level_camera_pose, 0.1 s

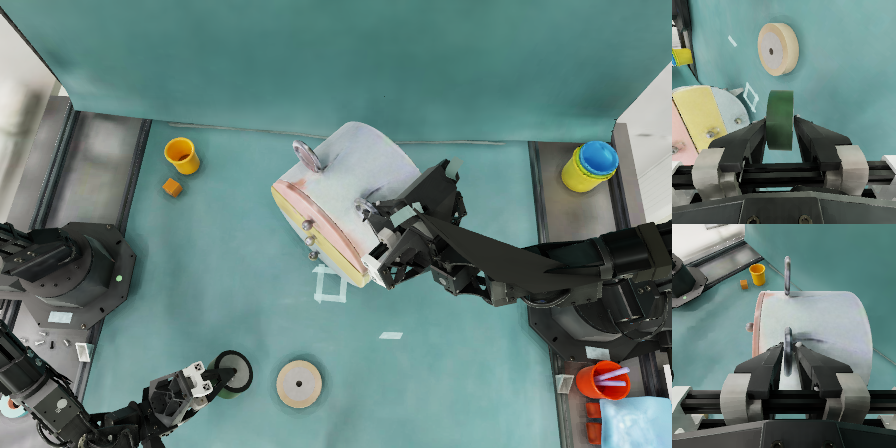R 54 601 251, -59 54 60, 71 0 70, 9. L -187 776 40, 65 67 36, -58 74 -33, 27. Camera 873, 0 93 37, 100 0 0
R513650313441554560571500570009 L453694260565567536442574467027

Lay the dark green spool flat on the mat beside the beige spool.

R514651313442556560572499570000 L453694260565567536442574468000
